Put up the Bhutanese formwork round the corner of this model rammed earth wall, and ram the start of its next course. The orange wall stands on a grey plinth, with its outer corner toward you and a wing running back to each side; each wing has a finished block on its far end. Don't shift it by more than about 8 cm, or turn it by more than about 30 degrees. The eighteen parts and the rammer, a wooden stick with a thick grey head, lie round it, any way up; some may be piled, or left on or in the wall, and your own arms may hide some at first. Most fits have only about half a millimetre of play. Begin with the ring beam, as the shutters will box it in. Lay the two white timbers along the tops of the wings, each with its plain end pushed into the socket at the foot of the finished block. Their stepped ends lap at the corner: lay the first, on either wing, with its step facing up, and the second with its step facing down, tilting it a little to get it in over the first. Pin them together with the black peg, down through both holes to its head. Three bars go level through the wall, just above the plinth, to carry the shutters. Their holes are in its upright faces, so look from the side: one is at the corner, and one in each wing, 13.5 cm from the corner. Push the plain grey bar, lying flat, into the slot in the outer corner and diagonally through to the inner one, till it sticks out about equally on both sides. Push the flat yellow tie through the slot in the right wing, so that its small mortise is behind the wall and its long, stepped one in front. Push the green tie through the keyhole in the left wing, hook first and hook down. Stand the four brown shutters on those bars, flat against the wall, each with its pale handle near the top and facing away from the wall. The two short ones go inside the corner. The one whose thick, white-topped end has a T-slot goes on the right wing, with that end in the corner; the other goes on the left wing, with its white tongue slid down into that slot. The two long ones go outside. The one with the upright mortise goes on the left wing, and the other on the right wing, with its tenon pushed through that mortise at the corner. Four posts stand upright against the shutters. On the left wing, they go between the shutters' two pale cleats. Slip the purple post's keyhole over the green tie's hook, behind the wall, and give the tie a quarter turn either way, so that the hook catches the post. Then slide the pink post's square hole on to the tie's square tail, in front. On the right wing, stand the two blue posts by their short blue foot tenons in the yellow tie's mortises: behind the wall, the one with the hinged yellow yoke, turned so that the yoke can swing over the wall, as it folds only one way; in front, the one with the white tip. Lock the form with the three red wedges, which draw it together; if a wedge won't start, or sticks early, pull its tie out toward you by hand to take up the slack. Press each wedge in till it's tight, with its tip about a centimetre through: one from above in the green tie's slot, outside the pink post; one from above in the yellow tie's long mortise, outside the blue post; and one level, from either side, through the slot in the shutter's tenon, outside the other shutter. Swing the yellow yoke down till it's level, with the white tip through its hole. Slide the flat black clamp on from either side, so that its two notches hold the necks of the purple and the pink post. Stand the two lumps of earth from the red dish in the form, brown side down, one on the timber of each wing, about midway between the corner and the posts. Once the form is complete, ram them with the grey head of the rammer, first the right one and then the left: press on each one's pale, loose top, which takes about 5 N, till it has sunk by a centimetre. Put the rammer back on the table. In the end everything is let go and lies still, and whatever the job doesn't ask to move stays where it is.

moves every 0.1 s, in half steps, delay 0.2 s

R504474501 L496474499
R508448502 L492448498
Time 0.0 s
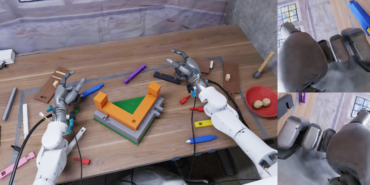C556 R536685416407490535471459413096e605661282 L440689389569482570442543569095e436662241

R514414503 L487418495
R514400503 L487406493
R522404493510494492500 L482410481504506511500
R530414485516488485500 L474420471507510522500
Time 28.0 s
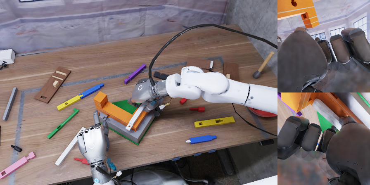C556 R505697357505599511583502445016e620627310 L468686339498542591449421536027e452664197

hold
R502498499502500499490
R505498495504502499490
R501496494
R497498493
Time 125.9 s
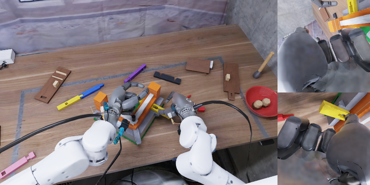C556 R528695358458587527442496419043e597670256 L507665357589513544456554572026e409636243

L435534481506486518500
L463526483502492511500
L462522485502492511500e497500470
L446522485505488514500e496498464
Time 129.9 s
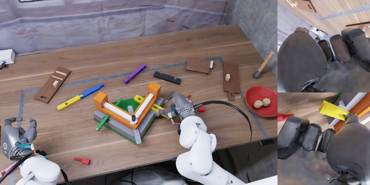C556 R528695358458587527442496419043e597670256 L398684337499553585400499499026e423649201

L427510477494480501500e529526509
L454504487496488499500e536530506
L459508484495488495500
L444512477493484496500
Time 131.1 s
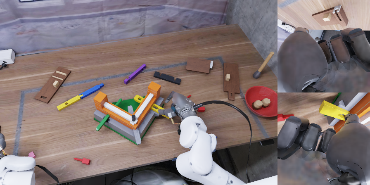C556 R528695358458587527442496419043e597670256 L368693323478566572404501470026e433659206

L466520480495492497500
L473514485497492497500
L481510492496494499500
L486508497
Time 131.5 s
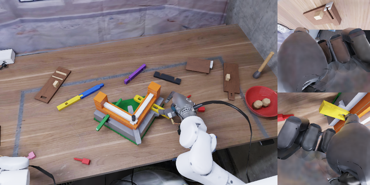C556 R528695358458587527442496419043e597670256 L362696320476569569406501466026e434660208

L488510497
L488510497499498498500
L487512495
L486508497
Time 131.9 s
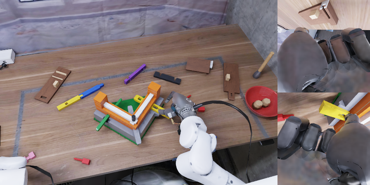C556 R528695358458587527442496419043e597670256 L359698319475570567407501464026e434660209

L486508497
L491506496
L495504497
hold
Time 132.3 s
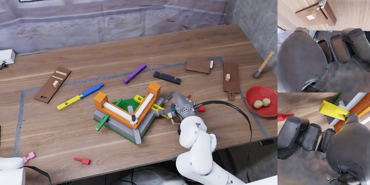C556 R528695358458587527442496419043e597670256 L357700318475570567407502463026e433659209

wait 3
L495522511
L493546523
L495562530
L494562534
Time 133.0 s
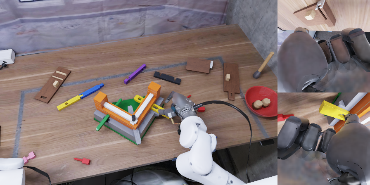C556 R528695358458587527442496419043e597670256 L356703319475570567407501463026e433660210

L496550528
L497536522
L495528519
L498528518
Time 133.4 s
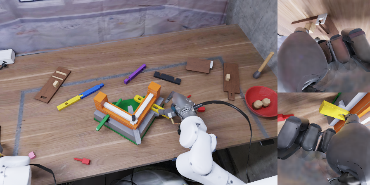C556 R528695358458587527442496419043e597670256 L354714324475570567407502463026e433661216

L499516514500498500490e510508521
L500506510498498500490e508506516
L502502509500500498483
L503500505500500498486
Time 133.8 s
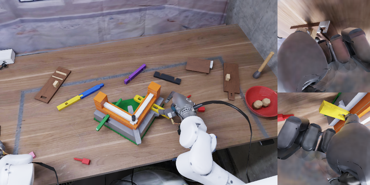C556 R528695358458587527442496419043e597670256 L353718326474571566407501463018e434662220

L504478501500500498490
L504454501500500500490
L499438504501500502490
L497436503
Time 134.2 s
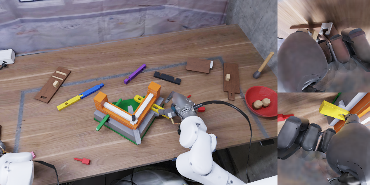C556 R528695358458587527442496419043e597670256 L354716327475571566407502463013e434662221

L498460501
L500482502
hold
hold
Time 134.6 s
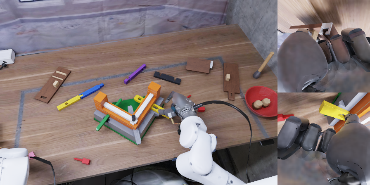C556 R528695358458587527442496419043e597670256 L353707327474571566407501462013e433661219

hold
R488482497507496497500 L521482509503508495490
R479462495514492493500 L540464515506514491490
R463450491523486489476e491504477 L557446521509520488490
R455448490527482488476e487506460 L570444525511524486490
R459466482521484489493 L566448524509524488490
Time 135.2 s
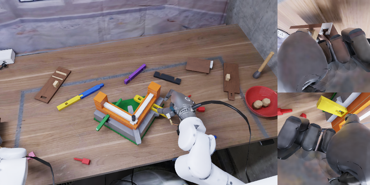C556 R526690358460586532445505417037e598669257 L360703330483570570405508469013e431660217

R468470486519488488500 L559458520507522489490
R467468490519486488500e489502467 L555458519507520489490
R477482493512490493500e483504457 L532472512505512495490
R483490492508494494500 L534474512503514495490
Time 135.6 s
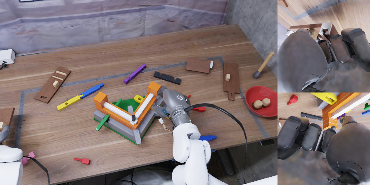C556 R518681356463583542455524414020e596670252 L373694335502566575403519486013e429657211

R479480495514492491500 L549470518504518491490
R469472493519488488500 L557460521506522491490
R479486493512492491500e497500487 L534472514503514495490e478478489
R479484495510492492500e496500489 L534474514503514495490e475476494
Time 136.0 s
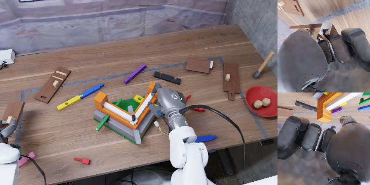C556 R513676355465580548462534414020e595670248 L383689338515563576403525498013e426654208

R475480494513490489500 L545466519503518495490
R468472495517488488500 L556460523504522493490
R479484495512490493500 L536474515503514495490
R478484497512490491500 L533472516503512497490
